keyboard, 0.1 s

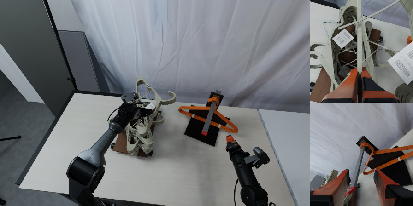R 350 637 341, 3 14 99, 65 75 -12, 45. L -76 699 529, 9 83 55, 98 -16 9, 4. Camera 946, 2 75 66, 100 -2 0

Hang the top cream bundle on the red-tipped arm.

R> a2 r4 w6 i1 j2 x1 L> d8 r4 w5 i2 e1 l2 x4
